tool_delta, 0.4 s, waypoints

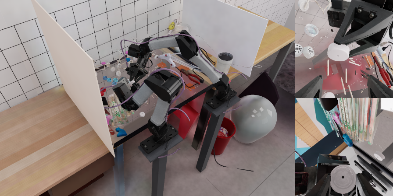R -78 951 1037, -39 43 -81, 66 75 8, 28. L -70 949 978, 16 32 93, 73 -68 11, 51. Camera 1072, 0 73 69, 100 0 0

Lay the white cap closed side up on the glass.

R495499496505496505497 L507502503499502501499
